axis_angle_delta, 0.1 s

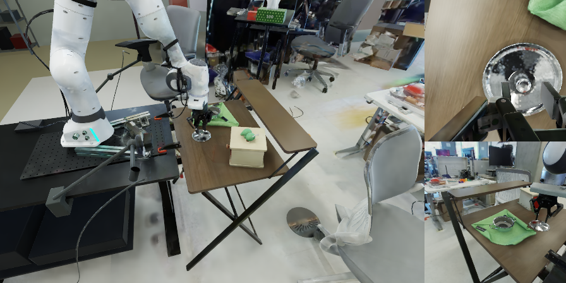R 481 -27 40, -1 0 -100, 92 38 0, 38. Camera 352 -908 733, 16 74 -66, 98 -21 0

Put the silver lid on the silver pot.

position: 0.3 -0.1 -1.4; rotation: 0.98 -0.18 -0.08 0.4; gripper: 3.8
